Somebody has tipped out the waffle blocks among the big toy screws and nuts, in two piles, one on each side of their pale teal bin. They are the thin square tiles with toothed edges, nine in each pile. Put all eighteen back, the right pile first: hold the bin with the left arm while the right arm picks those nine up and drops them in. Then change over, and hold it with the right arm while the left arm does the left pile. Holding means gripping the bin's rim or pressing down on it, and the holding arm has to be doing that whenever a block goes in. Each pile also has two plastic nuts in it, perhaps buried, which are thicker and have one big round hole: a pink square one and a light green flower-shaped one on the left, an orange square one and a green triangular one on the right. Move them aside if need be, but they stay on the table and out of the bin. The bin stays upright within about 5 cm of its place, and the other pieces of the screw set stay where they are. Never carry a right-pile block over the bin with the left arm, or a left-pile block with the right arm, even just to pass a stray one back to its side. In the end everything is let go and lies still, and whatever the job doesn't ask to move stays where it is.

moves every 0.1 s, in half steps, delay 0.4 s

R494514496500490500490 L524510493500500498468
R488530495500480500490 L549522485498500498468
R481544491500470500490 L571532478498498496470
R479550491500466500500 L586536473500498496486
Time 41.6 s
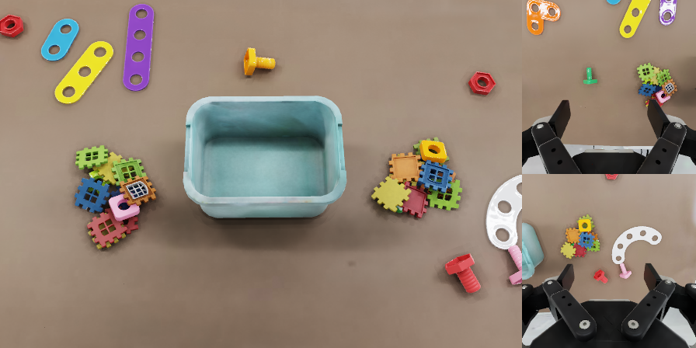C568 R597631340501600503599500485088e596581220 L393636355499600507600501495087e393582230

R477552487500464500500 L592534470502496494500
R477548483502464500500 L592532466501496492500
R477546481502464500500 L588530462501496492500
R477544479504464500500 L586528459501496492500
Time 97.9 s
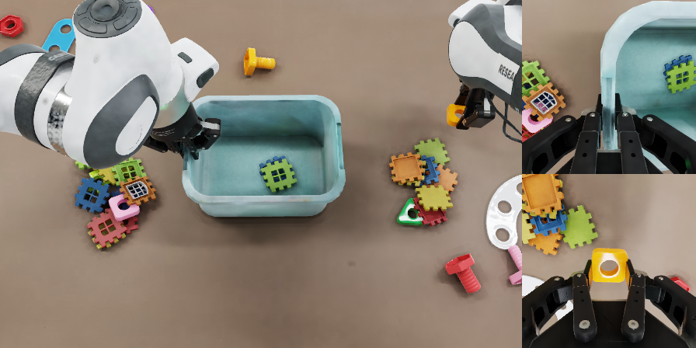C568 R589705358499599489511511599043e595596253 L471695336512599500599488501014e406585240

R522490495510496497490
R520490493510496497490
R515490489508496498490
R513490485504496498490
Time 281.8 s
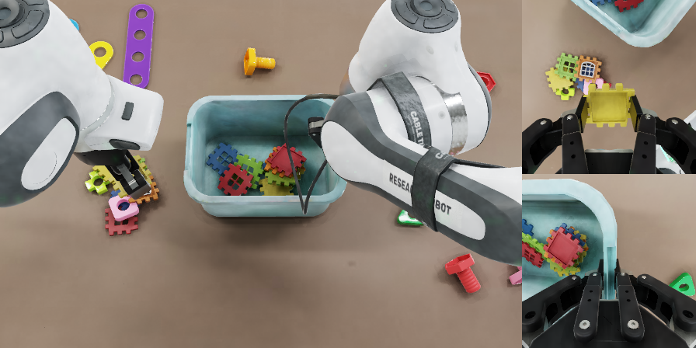C568 R529694336488599500599512500014e585586235 L454676319507600500557496418050e396581215

L581508549503494514490
L581510549501494514490
L581510549501494514490
L577522547501494514490
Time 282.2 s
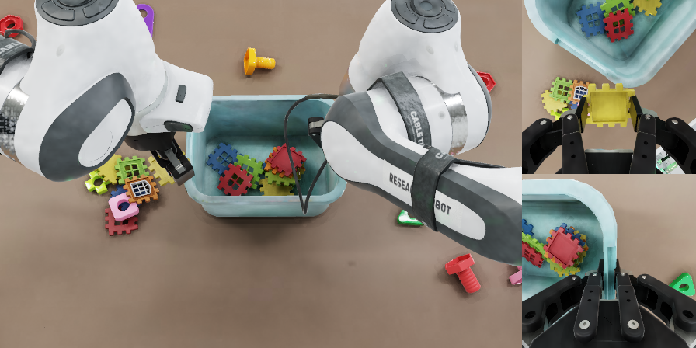C568 R529694336488599500599512500014e585586235 L468677324507600499559495419050e401582226

L573532546501494514490
L557554539501494512490
L540570532501496510490
L520582525501496510490
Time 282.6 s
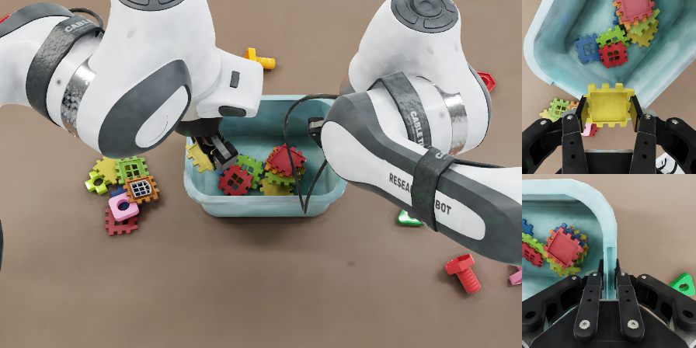C568 R529694336488599500599512500014e585586235 L482678330505600500560497420050e407584237

L505588520504496508490
L499570516504496508490
L495550510506498508490
L490528507506498508520
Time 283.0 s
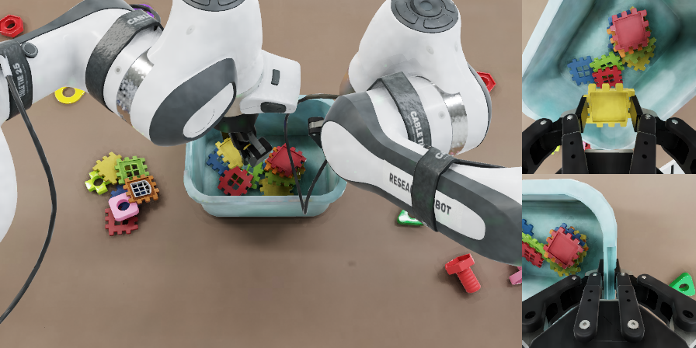C568 R529694336488599500599512500014e585586235 L491686333503600498561496421050e412589247

L488512505506498508520
L488474503506498508520
L488444503506498508511
L482418501506500508500
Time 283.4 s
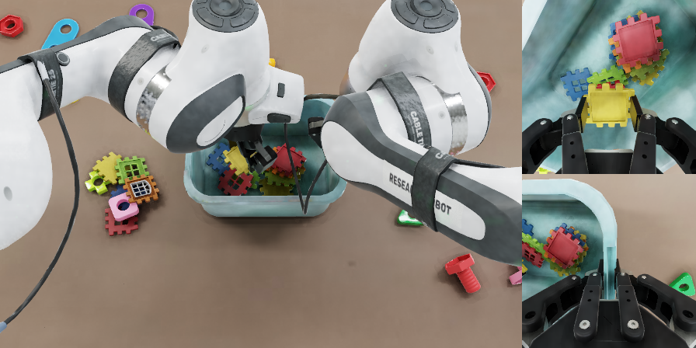C568 R529694336488599500599512500014e585586235 L493697335503600497561495421050e415592252

L476402498506502506500
L457402491506506502507
L441412486504510500507
L419436479502512496506
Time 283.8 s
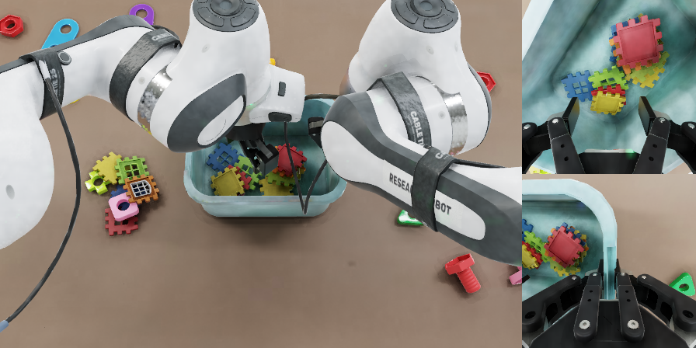C568 R529694336488599500599512500014e585586235 L493696336504600497561496421070e415592252

L400458474500512494500
L390480469500510494500
L386490467500510494500
L390494467501510492500
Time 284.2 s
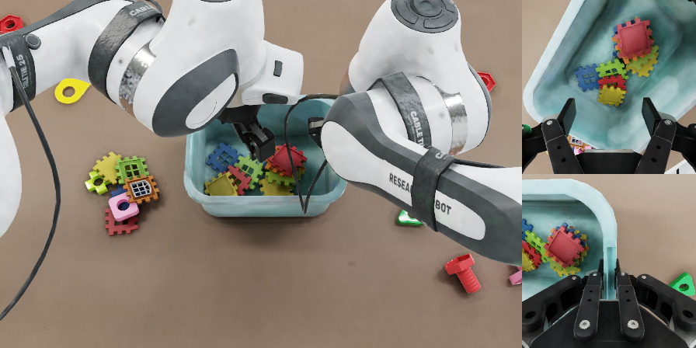C568 R529694336488599500599512500014e585586235 L491682337505600501559497419077e412589247

L394494467503512490500
L396494466505512490500
L396492466505512490500
L398492464505510492500
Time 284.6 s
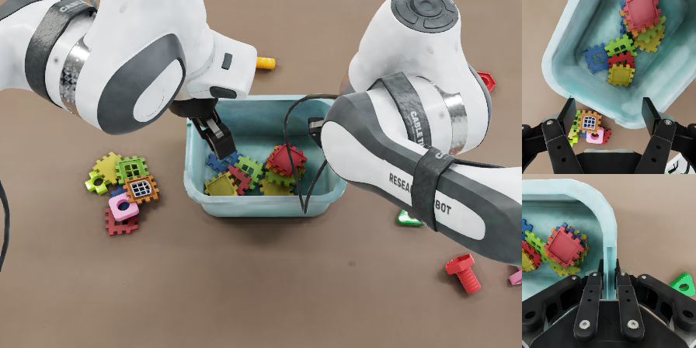C568 R529694336488599500599512500014e585586235 L478679335509600499553494416076e406585239

L398492464505510492500
L406492466505510492500
L416494469505510492500
L428494470503508492500
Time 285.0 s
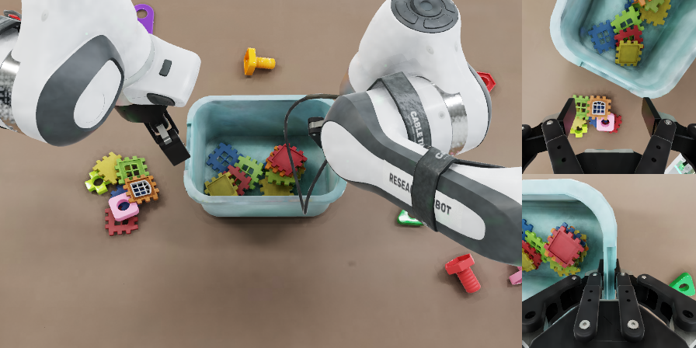C568 R529694336488599500599512500014e585586235 L464678334515599499547492412076e401582231

L452496475504504496500
L460496476504504496500
L467496478
L467496480504504496500
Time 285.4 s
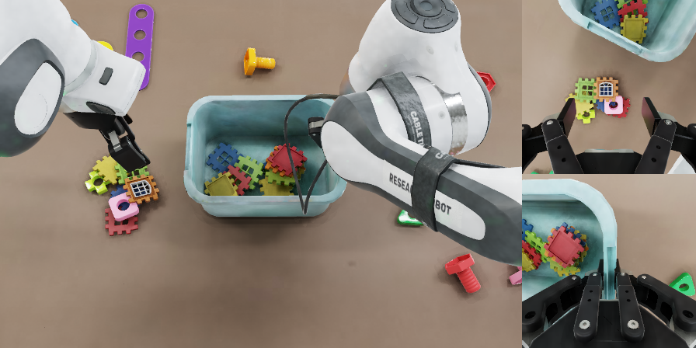C568 R529694336488599500599512500014e585586235 L452677331520598499541491409076e397581224

L467496482
L467496482
L469494482502502498500
L471494480
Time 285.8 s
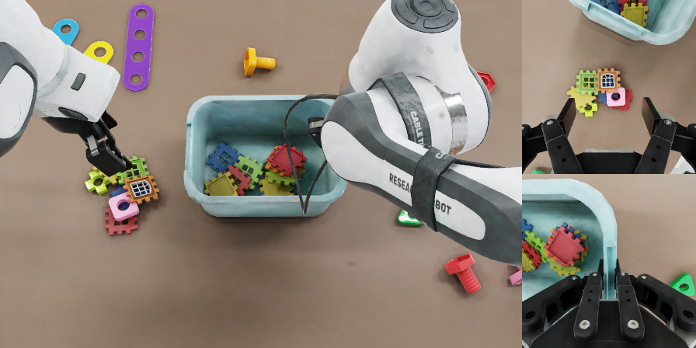C568 R529694336488599500599512500014e585586235 L447677330522598499539490408076e396581221

L473494480502502496500
L479496479
L483496479
L487496481
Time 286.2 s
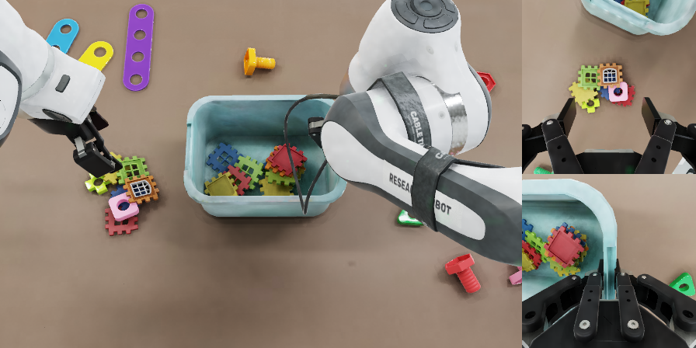C568 R529694336488599500599512500014e585586235 L443677330523597499538491408076e395581219

L489494481
L489494483
L489494485
L491496487
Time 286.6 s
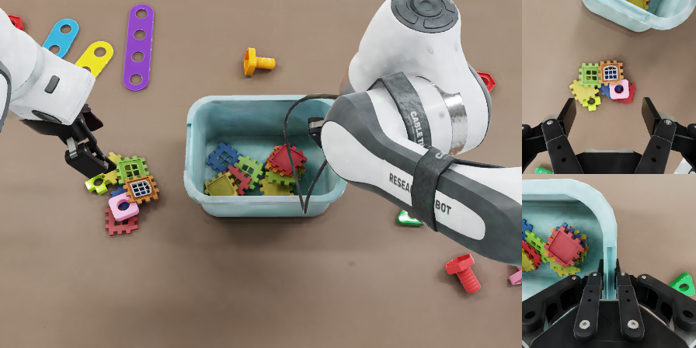C568 R529694336488599500599512500014e585586235 L441677330524597499537490407076e394581218

L496498492
L500500496
hold
L502502502
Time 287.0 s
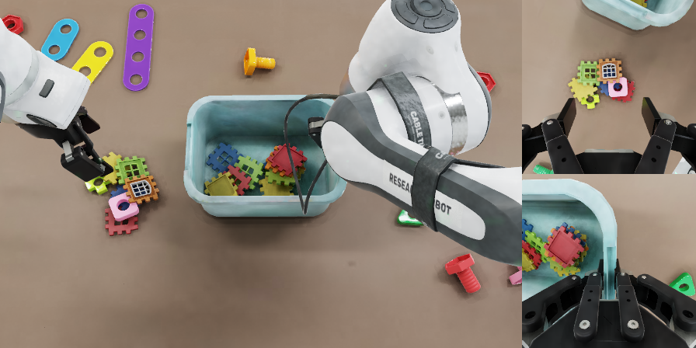C568 R529694336488599500599512500014e585586235 L440677328524597500537491407076e394581217

L504502504
L504502504
L502502504
L502502504
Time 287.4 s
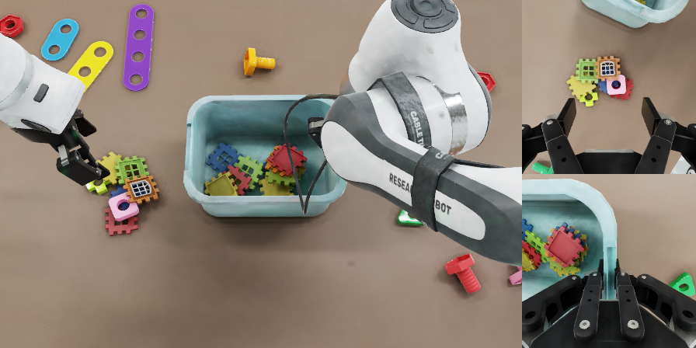C568 R529694336488599500599512500014e585586235 L440676327524597500537491407076e393581215

L500502504
L500502504
L500502504
L502502504
L502502504
L502502504
L502500504
L502498504
L500498504
L500498502
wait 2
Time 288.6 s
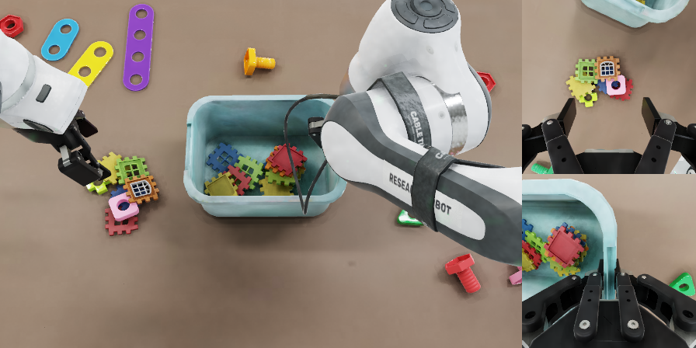C568 R530694336488599500599512500014e585586235 L440677327524597500537491407076e394581215

hold
L510524499499500512500
L520550501497500522500
L528574504496500534500
L531588512497500542500
L529592520499500542500
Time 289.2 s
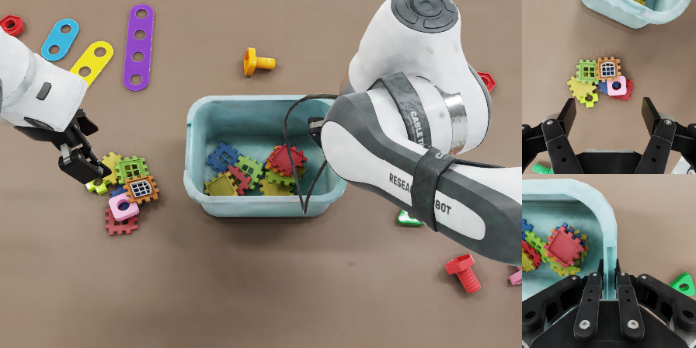C568 R530694336488599500599512500014e585586235 L440677327524597500537491407076e394581216

L530590524499500542500
L521590523501500542500
L515586521501500540500
L511562517502502530500
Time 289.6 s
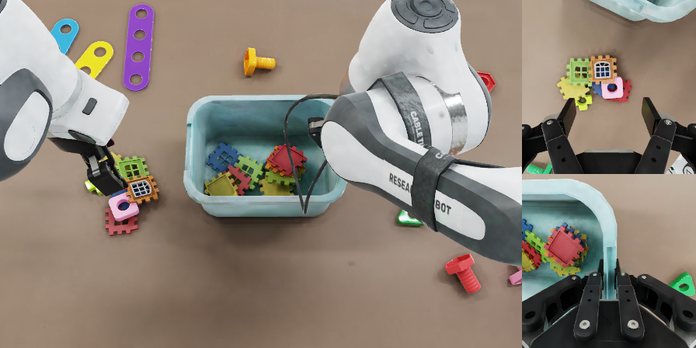C568 R530694336488599500599512500014e585586235 L445686325511599495537492408076e397581222

L505554516503502520500
L497544514507502514500
L491540511509500509500
L493536510508500507500
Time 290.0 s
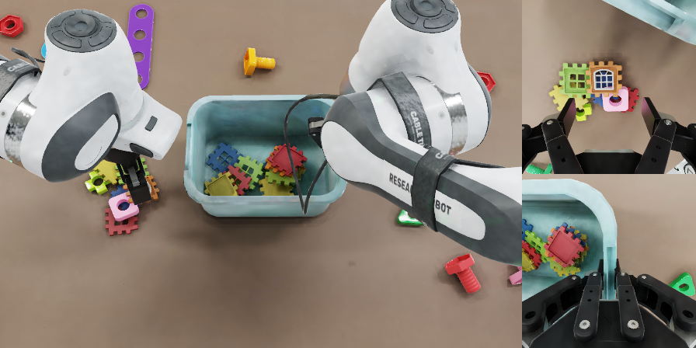C568 R530694336488599500599512500014e585586235 L448700326492599492538495408076e402583234

L493526508508502507500
L490524507510502507500
L488522507510502507500
L488522505510502505500
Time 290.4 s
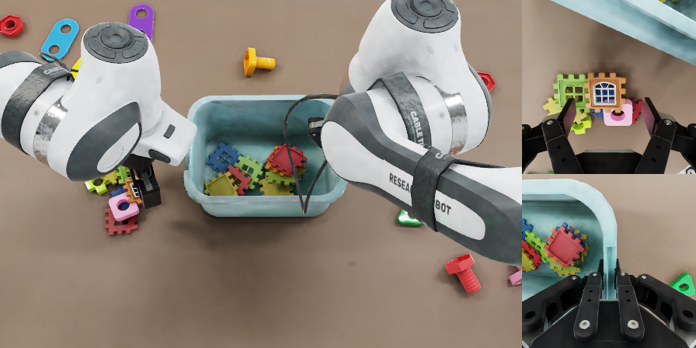C568 R530694336488599500599512500014e585586235 L449707327488599490539495408076e404585241

L488522503510502505500
L486524505510502505500
L486524505508502507500
L486522505508502507500
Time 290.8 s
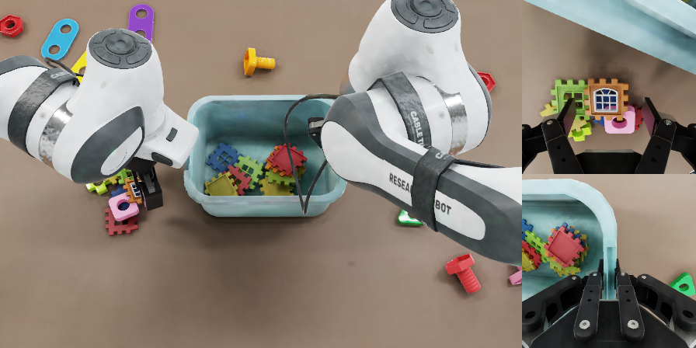C568 R530694336488599500599512500014e585586235 L449710327488599490539495408076e405586243

L488516507508502507500
L490512507510502505500
L490506507510502505500
L490504507510502505500
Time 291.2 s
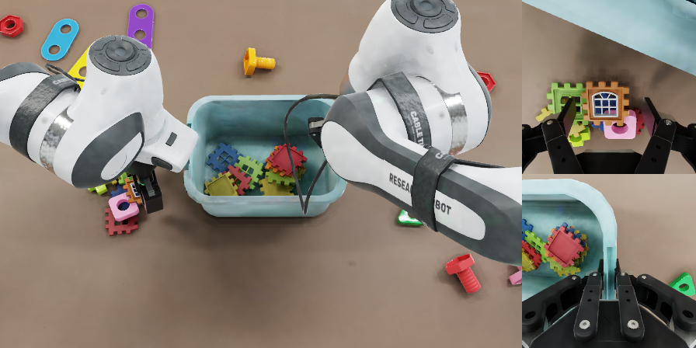C568 R530694336488599500599512500014e585586235 L449713327488599490539495408076e405586244

L488504505510502507500
L488504505510502507500
L492504502508502505500
L496500498
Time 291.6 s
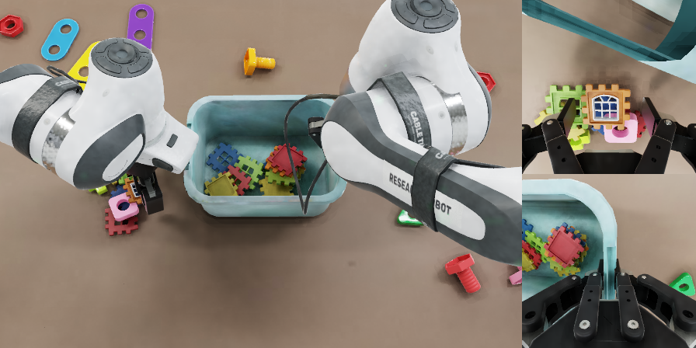C568 R530694336488599500599512500014e585586235 L449714327488599490538495408076e405586245

L498498498
L498494498
L498492498
L496492498
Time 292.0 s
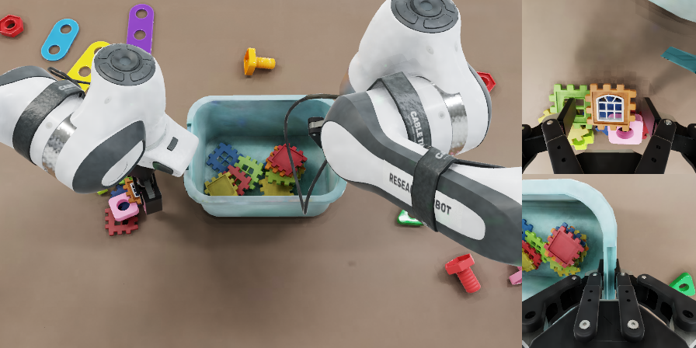C568 R530694336488599500599512500014e585586235 L448715328486599493538499408076e405586245

L496494498
L498496498
hold
hold
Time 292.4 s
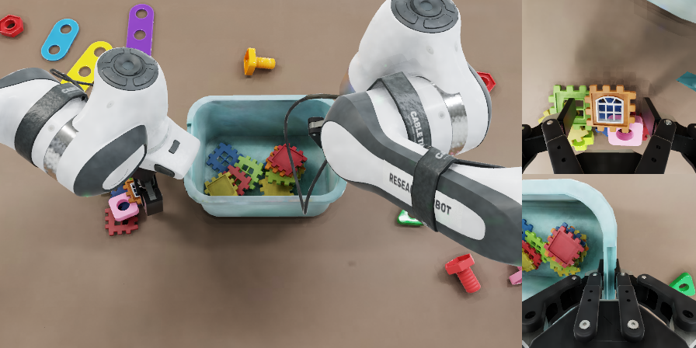C568 R530694336488599500599512500014e585586235 L448715328485599494538500407076e406586244

hold
hold
L500502498498500500480
L500504498498500500480
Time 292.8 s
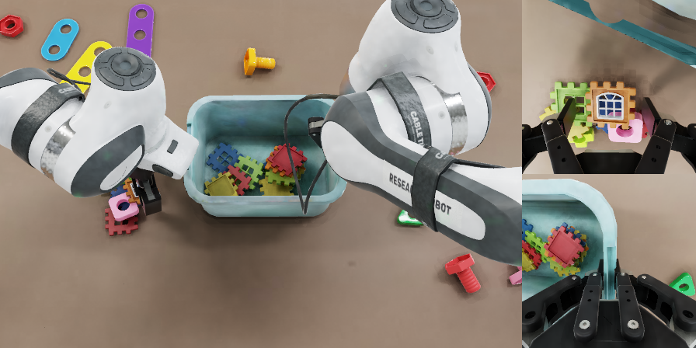C568 R530694336488599500599512500014e585586235 L447714328485599495538501407076e405586243

L500504498498500500460
L500504500498500500476
L502502500498500500479
L502502500498500500484
L502492500498500500484
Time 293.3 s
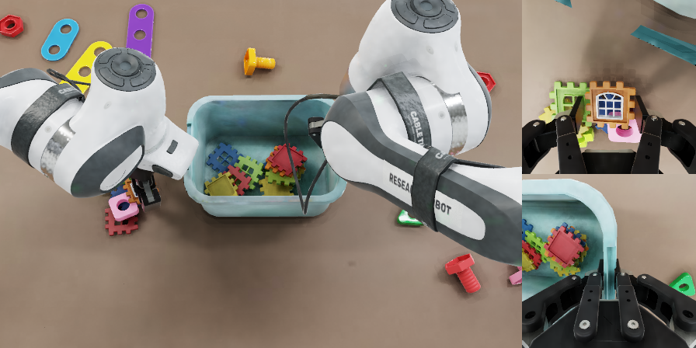C568 R530694336488599500599512500014e585586235 L447714327485599495538501407057e405586243

L502482500498500500484
L496444500500500494490
L492406501501500488490
L482374499502500476490
L472358496504500464490
L462356494503500456490
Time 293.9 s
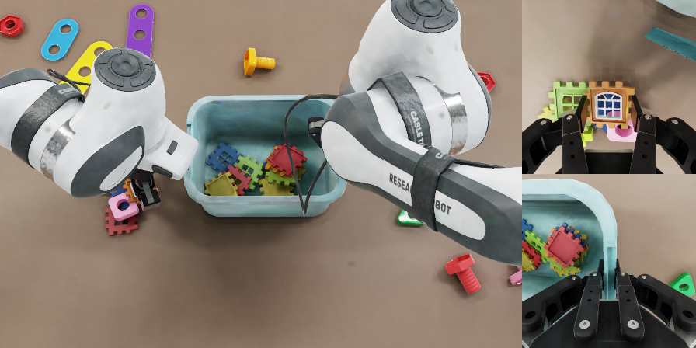C568 R530694336488599500599512500014e585586235 L447714327485599495538501407050e405586242

L455362489505500452490
L457370485505500452490
L461374484507500451490
L479414485504500464490
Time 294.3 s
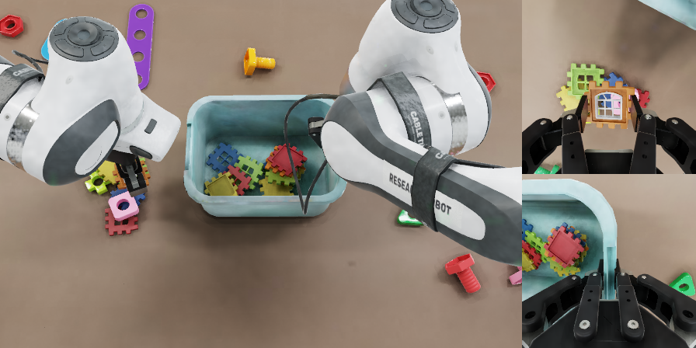C568 R530694336488599500599512500014e585586235 L445698329495600496538499408050e401583233

L493450488503502478490
L507482490501502488490
L516498495499502490490
L516502497499502490490
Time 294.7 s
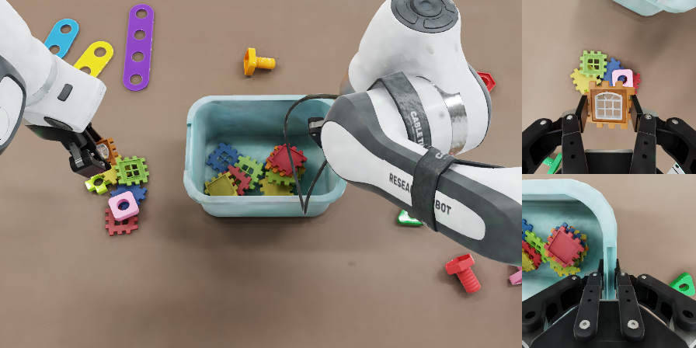C568 R530694336488599500599512500014e585586235 L438678329516599499538493408050e395581219

L516500499499502490490
L510498501500502494490
L504498504
L500498504
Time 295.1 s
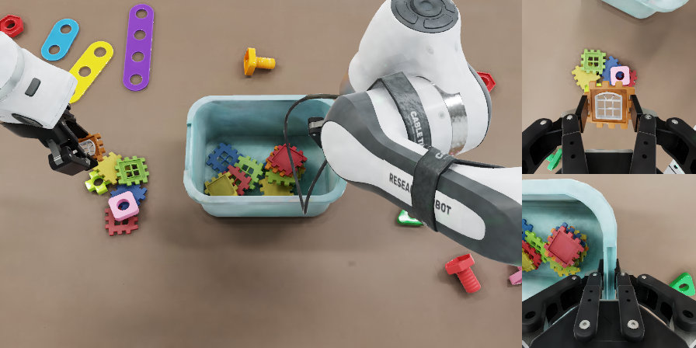C568 R530694336488599500599512500014e585586235 L436674327521598500538492408050e393581214

L498498504
L498498504
hold
hold
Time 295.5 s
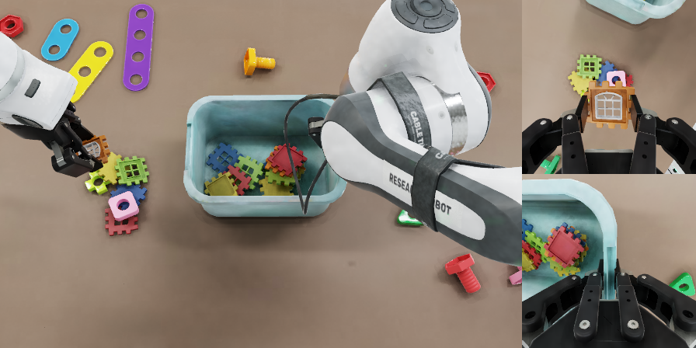C568 R530694336488599500599512500014e585586235 L438674327524597500537491408050e393581214

hold
hold
hold
hold
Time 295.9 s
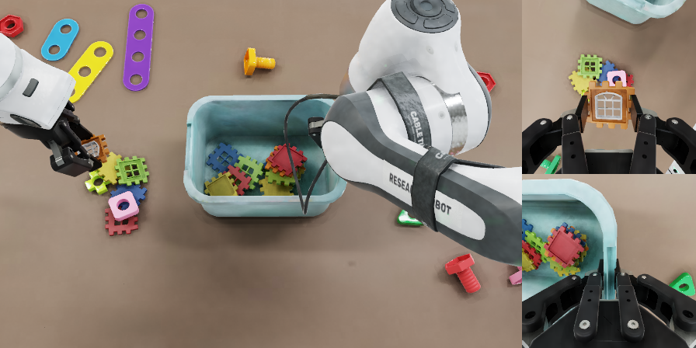C568 R530694336488599500599512500014e585586235 L437674327524597500537491408050e393581214

L528502506500496504490
L555504511498492506490
L579508513497488510490
L591512518497486512490
L594516524497484514490
L590518526497484516490
L586520529497484520490
L584518529497486520490
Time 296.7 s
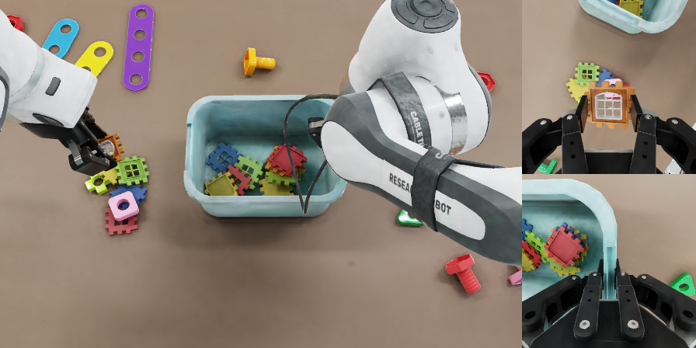C568 R530694336488599500599512500014e585586235 L445674327523597500540491409050e395581216

L586516529499486520490
L586516529499486520490
L584516529499484520490
L584516527499484520490
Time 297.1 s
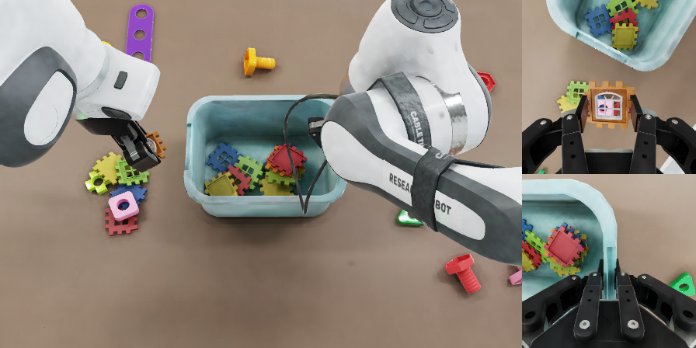C568 R530694336488599500599512500014e585586235 L459675329518598500546491412050e399581223

L584516525497484520490
L584516525499484520490
L580528525499484520490
L576540525499484520490
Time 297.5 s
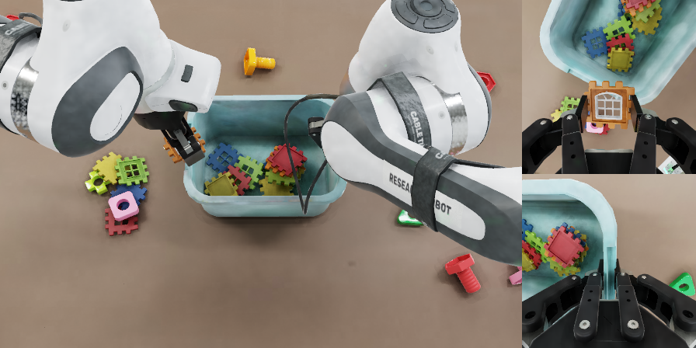C568 R530694336488599500599512500014e585586235 L473676331512599500553494415050e403583232

L560562524501490518490
L543578521501494514490
L523590519503496512490
L511596517505496510490
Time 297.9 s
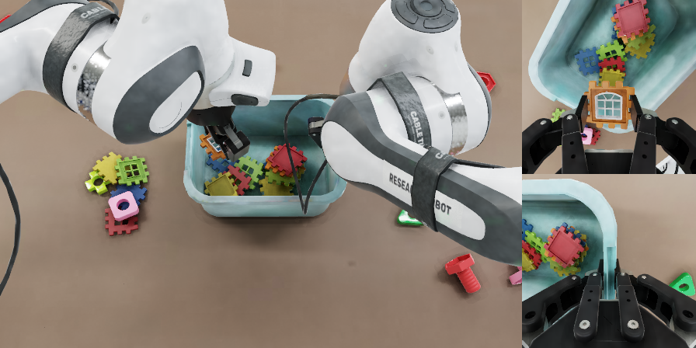C568 R530694336488599500599512500014e585586235 L486678333507600500559496419050e408586241

L503578516505496510490
L497560510506498508490
L494536506506498508519
L492520506508498507519
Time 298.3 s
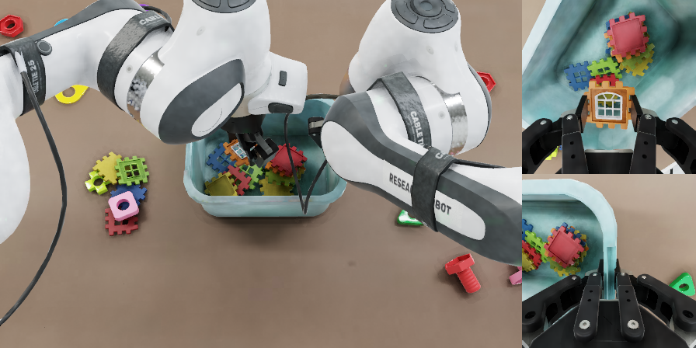C568 R530694336488599500599512500014e585586235 L493689334504600497561496421050e413590249

L490480505509498509519
L490450505509498509511
L484424503508500507500
L476406500506504508500
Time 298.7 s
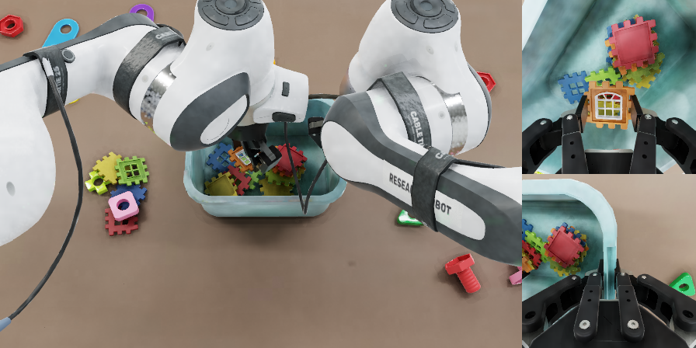C568 R530694336488599500599512500014e585586235 L495697335504600496562495421055e415592253

L454410497506508506500
L434420494504512502500
L412448496502514500500
L395472493502514498500
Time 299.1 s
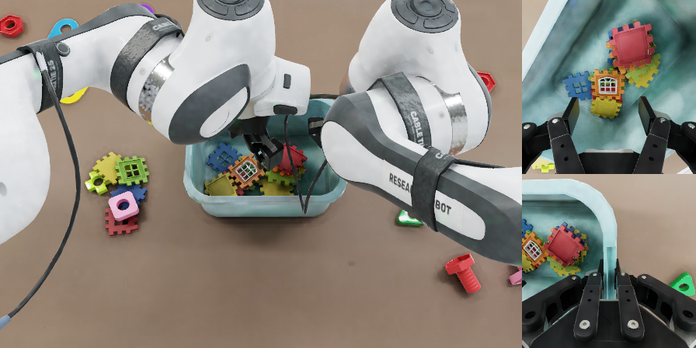C568 R530694336488599500599512500014e585586235 L495691336504600498562496421070e414591252

L387490487500514498500
L387500483502514496500
L391500483502514494500
L393500483504514494500
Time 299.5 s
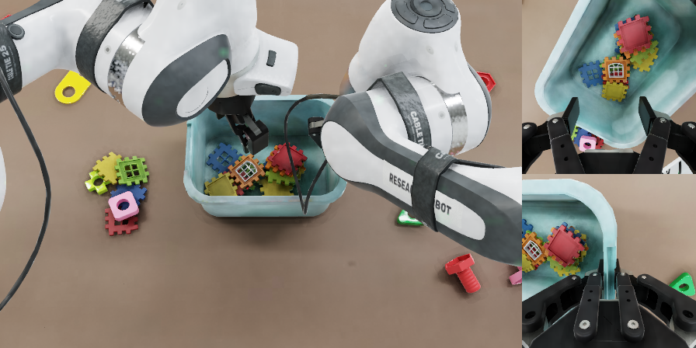C568 R530694336488599500599512500014e585586235 L488679338505600500557497418070e411588246

L395498483504514494500
L395498485506514494500
L397498484506514494500
L397498484506514494500
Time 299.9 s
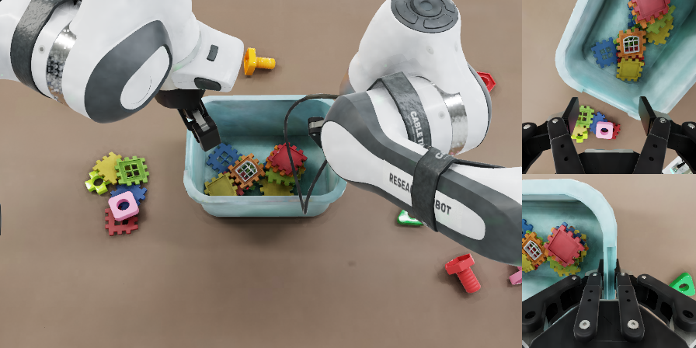C568 R530694336488599500599512500014e585586235 L473678338508600498550494413070e406585240

L427500483504510496500
L433498482504508496500
L443500484504508496500
L443500486504508496500
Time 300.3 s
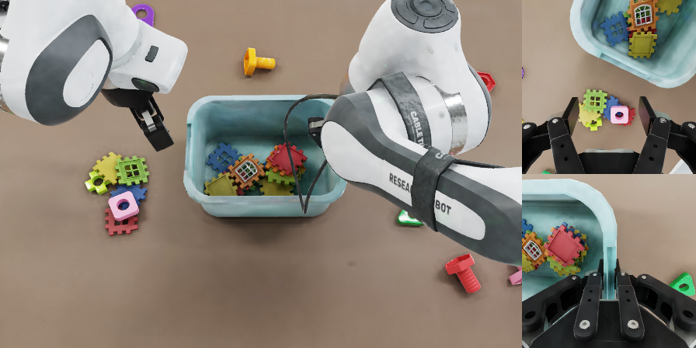C568 R530694336488599500599512500014e585586235 L459677339512599498542494410070e402583234

L455500487504506498500
L459500487504504498500
L465500486504504498500
L467500486504504498500
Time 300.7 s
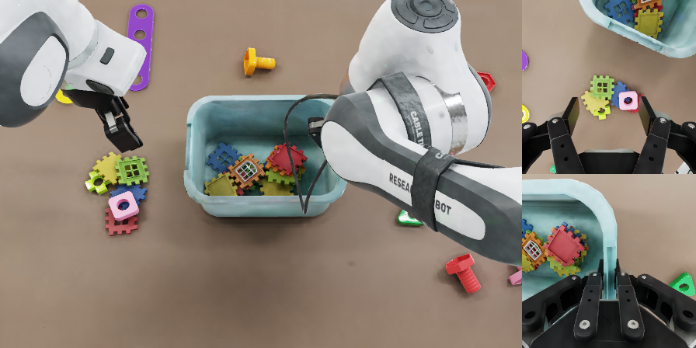C568 R530694336488599500599512500014e585586235 L449677338514599498537493408070e399582230

L467500486
L469500486504502498500
L471500486504502498500
L473500486504504498500
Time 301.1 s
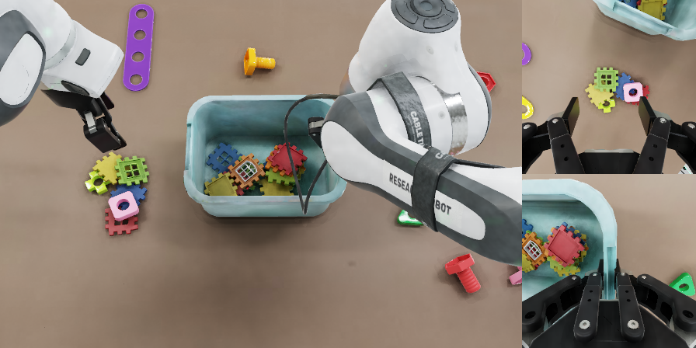C568 R530694336488599500599512500014e585586235 L444677338515599499535493406070e398582228

L473500486
L479500487
L485500487
L491500487
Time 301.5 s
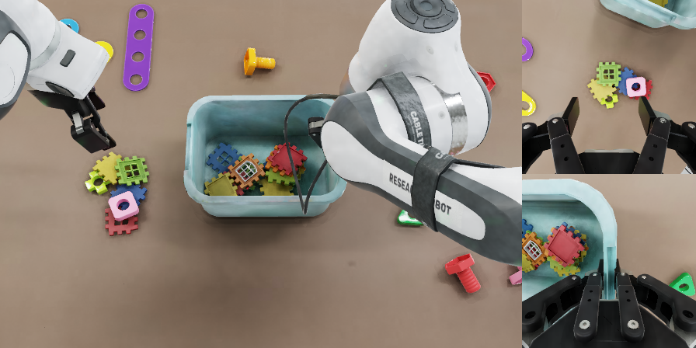C568 R530694336488599500599512500014e585586235 L440677338516599499533494406070e397582227

L493500486
L493500486
L493500488
L495498490
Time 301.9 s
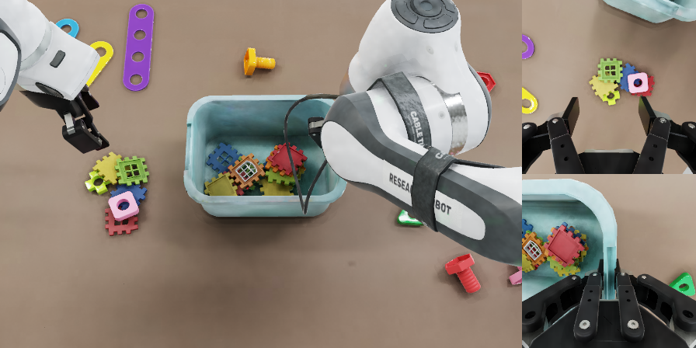C568 R530694336488599500599512500014e585586235 L438677339516599499532494405070e397581226

L500498494
hold
L504500500
L504502502
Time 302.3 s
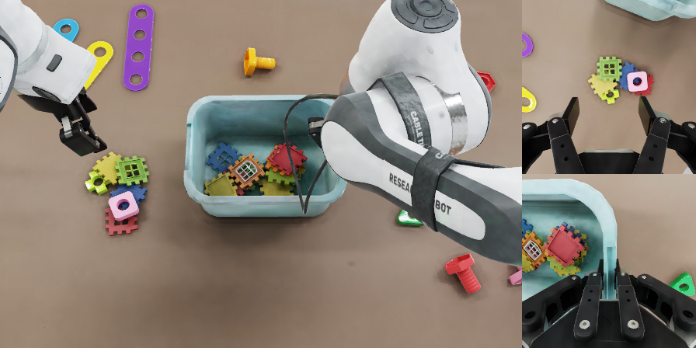C568 R530694336488599500599512500014e585586235 L437677337517599500532495405070e397581225

L504502504
L502502504
L502502504
L500502504
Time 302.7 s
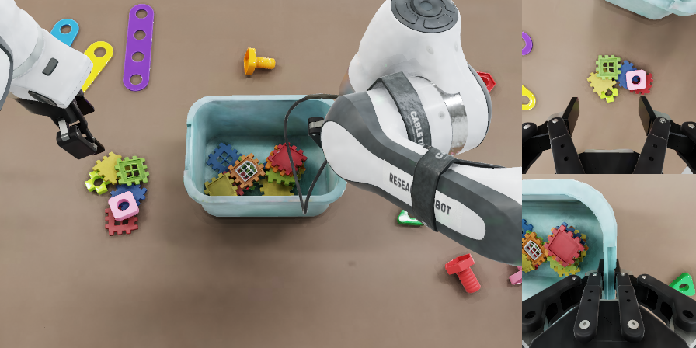C568 R530694336488599500599512500014e585586235 L437676336517599501532495405070e396581223

L500502504
L500502504
L502502504
L502502504
L502502504
L502502504
L502502504
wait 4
